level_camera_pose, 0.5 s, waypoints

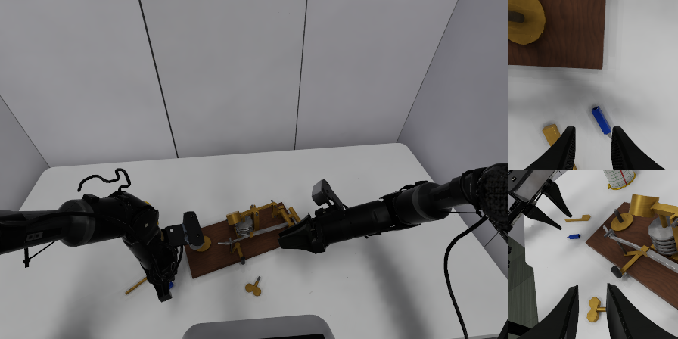R 57 509 336, -91 42 1, 25 50 83, 19. L -189 568 298, 1 99 11, 36 10 -93, 25. Camera 635, -1 69 73, 100 1 0
R514627334409542501525550583019 L453642324501599511536510407025

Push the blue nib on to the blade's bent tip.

R514627334409542501525550583018 L449645323506600505570500428026
